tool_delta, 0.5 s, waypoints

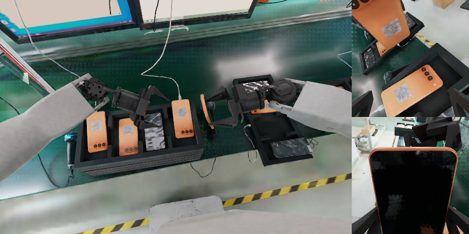R 101 485 261, -95 29 -13, -17 -13 98, 75. L -51 506 272, 86 51 -8, -34 44 -83, 89. Base. Head -9 63. Camera 803, -1 89 45, 100 1 0

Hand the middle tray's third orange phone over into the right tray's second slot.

R427501391504456504460 L476463525460460540501 B500500500
